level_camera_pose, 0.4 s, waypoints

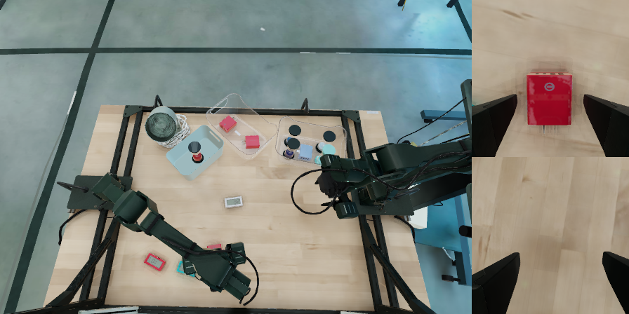R 271 763 225, -41 91 -6, -14 0 99, 65. L -60 897 62, -4 97 25, 98 -1 18, 69. Camera 935, 1 91 41, 100 -1 0
R568691306459591494486500599065 L485724265496597525598499518069

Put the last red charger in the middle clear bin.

R568691306459591494486500599066 L485727266495597526599500517070
